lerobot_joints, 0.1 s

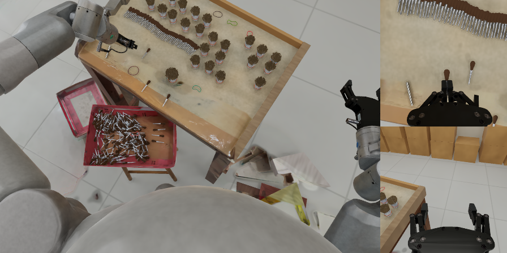R joints 11 11 0 -116 9 53 7, 568 -231 199, 95 15 -27, 16 -99 1, 69. L joints -95 69 112 -81 -114 47 21, 515 460 47, 42 3 -91, 8 -100 0, 2. Camera 114 41 791, 29 13 -95, 42 -91 0
{"right_j1.pos": 11.4, "right_j2.pos": 11.2, "right_j3.pos": 0.2, "right_j4.pos": -116.0, "right_j5.pos": 9.3, "right_j6.pos": 52.7, "right_j7.pos": 7.3, "right_grip.pos": 100, "left_j1.pos": -95.1, "left_j2.pos": 69.3, "left_j3.pos": 111.6, "left_j4.pos": -80.6, "left_j5.pos": -114.0, "left_j6.pos": 47.4, "left_j7.pos": 20.9, "left_grip.pos": 2}

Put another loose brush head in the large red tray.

{"right_j1.pos": 11.4, "right_j2.pos": 11.2, "right_j3.pos": 0.2, "right_j4.pos": -116.0, "right_j5.pos": 9.3, "right_j6.pos": 52.7, "right_j7.pos": 7.3, "right_grip.pos": 100, "left_j1.pos": -95.3, "left_j2.pos": 69.3, "left_j3.pos": 111.4, "left_j4.pos": -80.6, "left_j5.pos": -114.1, "left_j6.pos": 47.3, "left_j7.pos": 21.0, "left_grip.pos": 0}
